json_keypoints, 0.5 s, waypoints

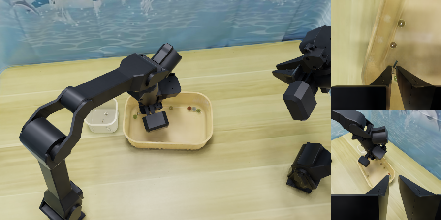R 120 -186 374, 55 57 -61, 72 -69 1, 13. L 263 63 71, 25 -3 -97, -96 -14 -24, 5. Camera -226 89 935, 47 -7 -88, -16 -99 -1
{"right": {"points": [53.4, -253.9, 446.8, 108.1, -174.2, 373.7, 131.8, -197.0, 374.0]}, "left": {"points": [232.6, 66.9, 187.4, 250.5, 61.3, 68.2, 274.5, 64.8, 74.3]}}

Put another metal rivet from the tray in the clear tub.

{"right": {"points": [58.2, -249.3, 445.3, 111.4, -170.3, 370.4, 135.9, -194.1, 370.5]}, "left": {"points": [227.8, 67.5, 208.7, 248.4, 61.9, 90.2, 267.6, 64.8, 95.0]}}
